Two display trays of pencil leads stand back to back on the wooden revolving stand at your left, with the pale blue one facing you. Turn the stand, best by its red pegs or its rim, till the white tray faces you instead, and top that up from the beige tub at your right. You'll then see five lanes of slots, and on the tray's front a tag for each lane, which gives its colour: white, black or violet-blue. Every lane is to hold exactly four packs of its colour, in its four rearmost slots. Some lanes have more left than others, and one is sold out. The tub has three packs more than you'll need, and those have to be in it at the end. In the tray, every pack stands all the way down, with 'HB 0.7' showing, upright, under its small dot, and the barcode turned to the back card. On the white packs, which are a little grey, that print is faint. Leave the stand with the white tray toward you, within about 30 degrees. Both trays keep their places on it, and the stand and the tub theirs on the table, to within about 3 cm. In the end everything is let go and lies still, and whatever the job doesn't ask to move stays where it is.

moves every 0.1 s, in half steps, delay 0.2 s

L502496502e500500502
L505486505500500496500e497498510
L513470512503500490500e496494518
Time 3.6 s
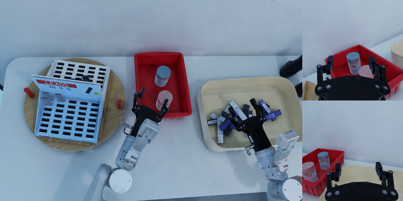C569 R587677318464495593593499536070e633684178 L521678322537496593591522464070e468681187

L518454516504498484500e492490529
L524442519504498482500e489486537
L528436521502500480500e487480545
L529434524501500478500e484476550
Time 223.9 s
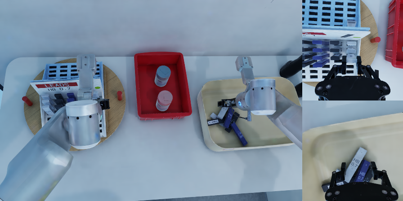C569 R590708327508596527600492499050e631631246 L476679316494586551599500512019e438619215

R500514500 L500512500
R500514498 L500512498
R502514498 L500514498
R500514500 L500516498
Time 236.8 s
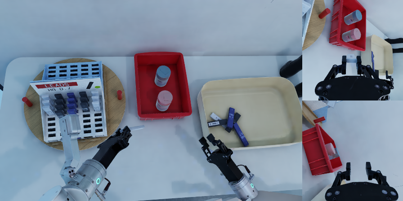C569 R559680292439483578533406504031e661641223 L496668293539554575572432511019e426623178

R543496509481508508500 L448496512496500516490
R539492509483508508500 L450494510498500516490
R551498510475510509500 L441498507495502522490
R563494514473512511514 L426496511495500524490
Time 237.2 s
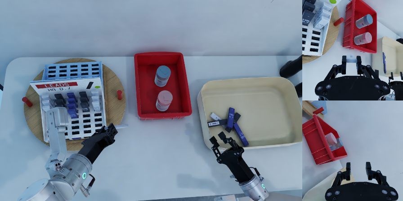C569 R568681293444493583539410519031e666637218 L487669293533562571581442512019e426622177

R563492514473514511514 L428494511495500524490
R559492513473512511510 L432496510495502524490
R555492513473510511500 L434496512495502522490
R555492515475512509500 L438496511496500520490
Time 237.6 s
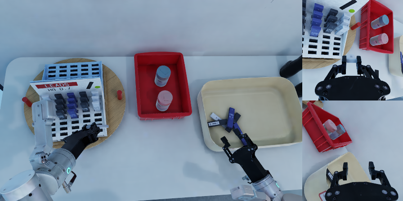C569 R579682295452508587548419534044e672631211 L473669295523570568590458513019e425621177

R553490512479512508500e523478456 L442496511496500520490
R549490512479510510500e519480456 L446496510496502520490
R549498508477510509500 L446496510496502518490
R547498508477510509500 L449496508496500518490
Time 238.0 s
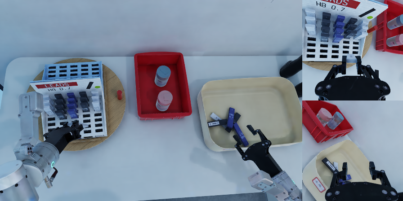C569 R589681297457521588556430544045e677626204 L461670296513575565595472513019e426621179

R545494509477510507500 L451496508496500518490
R541492511477510507500 L457496507496502516490
R539492511477510509500 L459496507496500514490
R537494509477510509500 L462500512497500512490
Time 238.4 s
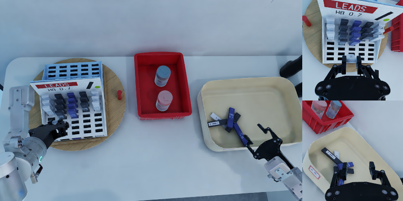C569 R598683298461535585563443553045e679622197 L451670297504579562598485512019e426622181

R537496509475512509500 L466504514495502511490
R533496508473512511500 L474508519493502509490
R531494510473512511500 L479510522493500507490
R531496510471514511500 L487514523493500505490
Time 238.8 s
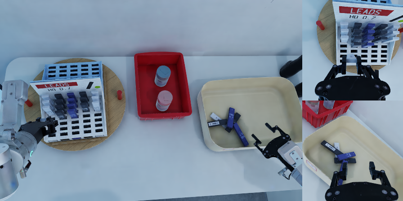C569 R604684298464550579571460558045e680619194 L444671299498581558599494512019e426624185

R527498509471514511500 L491516521494500503490
R517494508485508506500 L496508514
R513494508485506506500 L496508514496500502490
R514502502477508507500 L496508514494500501490
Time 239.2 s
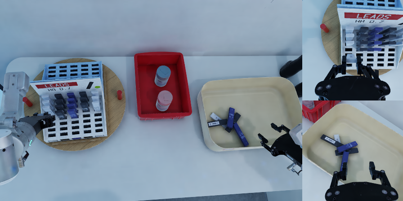C569 R609684299466562571578476558045e680618194 L442674303496583555599497512019e428626190

R513496508483508506500 L499508512
R509496507485506506500 L499506510498500502490e502490514
R512502503481508508500 L497508510496500502490e502486514
R509498505485506506500 L497502512
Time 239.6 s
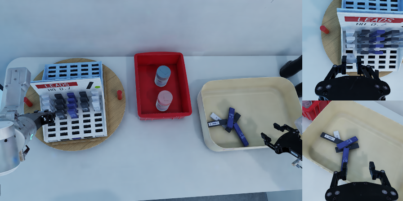C569 R611686299466570563582489557045e680618195 L442676305495585552599499512019e429627194

R509498505485506504500 L497500512498500502490
R509500505483506506500 L497506510
R505496507491504505500 L499504506
R503496506
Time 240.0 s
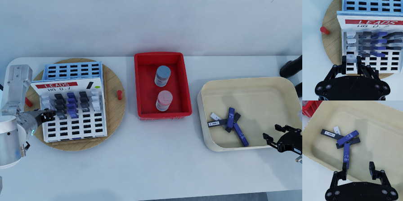C569 R613687298466576555584500554045e680618197 L441677307494586550599500512019e429626196

R500498502
hold
hold
R487502507499486494485
R472508513495470487485
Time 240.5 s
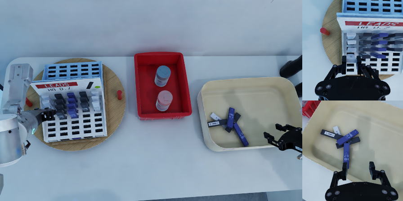C569 R613686299465577554584500555043e679618201 L441677307494586550599500512019e430626197

R464510518496464485490
R464510518496466485500
R464512516496466485500
R464512518498464486500
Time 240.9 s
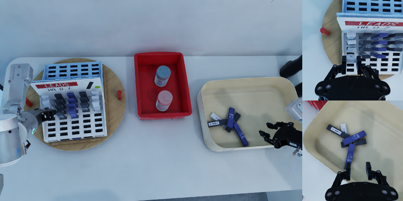C569 R607689301462582543570495571031e676618208 L441677307494586550599500512019e430626197

R466512518496464485500
R464512518496466485500
R463512520498466486500
R464512518498464486500
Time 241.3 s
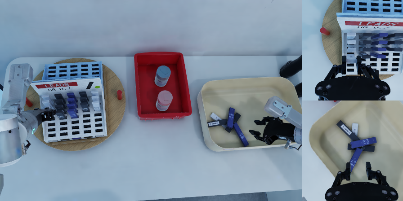C569 R599692304461587529546491588031e669617220 L441677307494586550599500512019e430626197

R466514518496464483500
R465516520496466483500
R463516520498466486500e445498554
R464518518498464486500e441502551
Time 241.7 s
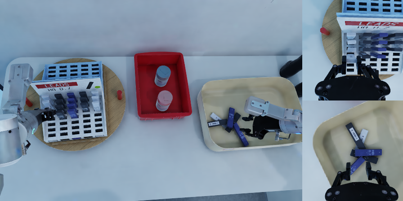C569 R593695307464592517521490597031e659615231 L441677307494586550599500512019e430626197

R466520514496468485500
R473520511495474487500
R478512511497478490500
R489506509499488494500
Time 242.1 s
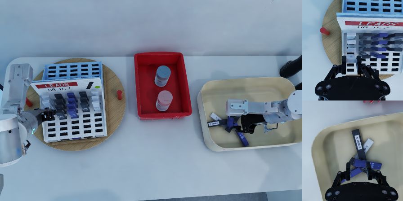C569 R587699309469595508500492600031e650615239 L441677307494586550599500512019e430626197

R489504507500490496500
R491506507498488496500
R489508507499488494500
R489508507499488494500
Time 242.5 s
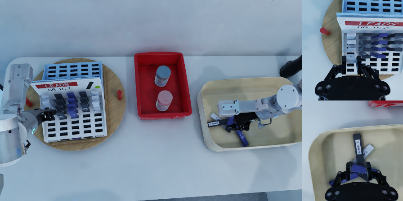C569 R584700310472596504491493599031e644615243 L441677307494586550599500512019e430626197

R489508505499488494500
R491506505499490494500
R496504503500494496500
Re492490503
